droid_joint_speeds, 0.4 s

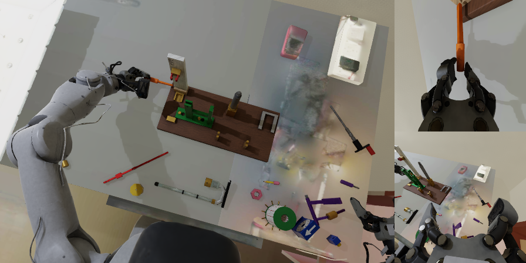R joints -92 -51 155 -122 0 -28 79, 353 -448 320, 89 37 -26, 38 -92 2, 121. L joints -19 -57 75 -57 36 -1 39, 611 317 35, 57 -52 -63, -73 2 -68, 17. Camera 242 4 1031, 21 6 -98, 26 -97 0

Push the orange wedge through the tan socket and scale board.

[0.00, 0.00, 0.00, 0.00, 0.00, 0.00, 0.00, 0.00, -0.02, -0.02, 0.00, -0.08, 0.00, 0.06, -0.07, 1.00]
